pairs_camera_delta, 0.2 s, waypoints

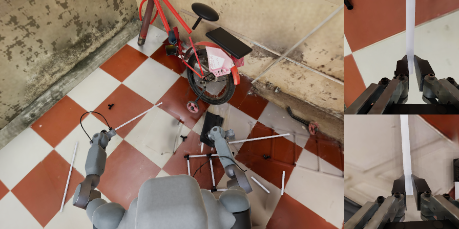R 425 218 1506, 45 33 83, 13 90 -43, 11. L -492 149 1498, -17 -4 98, 48 87 12, 10. Camera 1492, -2 -43 -90

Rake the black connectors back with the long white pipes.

R: position x=+2 y=+7 z=+13 rotation rx=-0.3 ry=+0.4 rz=-0.2 grip=-11 | L: position x=-50 y=+27 z=-14 rotation rx=+0.2 ry=-4.7 rz=-10.5 grip=-10
